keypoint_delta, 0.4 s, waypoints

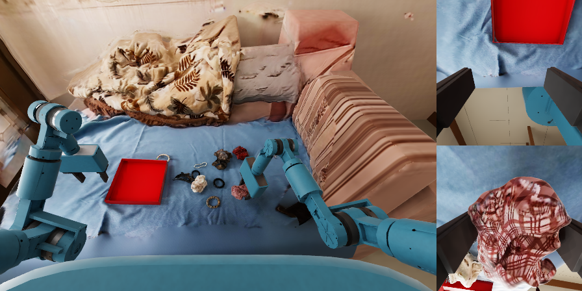R 129 809 473, -19 98 1, 30 7 -95, 63. L -429 622 409, -2 100 2, 100 2 3, 72. Base. Camera 859, 1 74 68, 100 -1 0

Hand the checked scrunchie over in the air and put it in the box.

R429485473468483476453493561 L534539496590445496603518511 B500500500
